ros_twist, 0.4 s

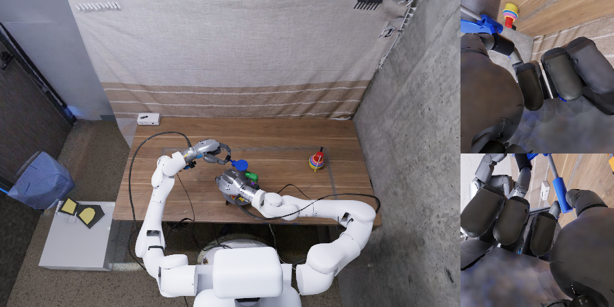R 449 67 322, 78 3 -63, -34 -83 -45, 11, tips -44 -155 227, -43 -170 228, -22 -142 136, 2 -144 130, 17 -149 127. L 535 62 352, -15 -63 -76, 95 -31 6, 18, tips -70 156 212, -70 186 215, -40 150 120, -16 154 117, 1 158 112. Camera -108 40 1402, 54 1 -84, -1 -100 -2

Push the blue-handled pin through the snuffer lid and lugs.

right_twist: {linear: {x: 0.006, y: 0.003, z: -0.001}, angular: {x: 0.00, y: 0.00, z: 0.00}}
right_gripper: {position: 0.000}
right_thumb: {thumb_x: 0.000, thumb_y: 0.000, thumb_z: 0.000}
right_index: {index_x: 0.000, index_y: 0.000, index_z: 0.000}
right_middle: {middle_x: 0.000, middle_y: 0.000, middle_z: 0.000}
right_ring: {ring_x: 0.000, ring_y: 0.000, ring_z: 0.000}
right_little: {little_x: 0.000, little_y: 0.000, little_z: 0.000}
left_twist: {linear: {x: 0.000, y: 0.000, z: 0.000}, angular: {x: 0.00, y: 0.00, z: 0.00}}
left_gripper: {position: 0.000}
left_thumb: {thumb_x: 0.000, thumb_y: 0.000, thumb_z: 0.000}
left_index: {index_x: 0.000, index_y: 0.000, index_z: 0.000}
left_middle: {middle_x: 0.000, middle_y: 0.000, middle_z: 0.000}
left_ring: {ring_x: 0.000, ring_y: 0.000, ring_z: 0.000}
left_little: {little_x: 0.000, little_y: 0.000, little_z: 0.000}
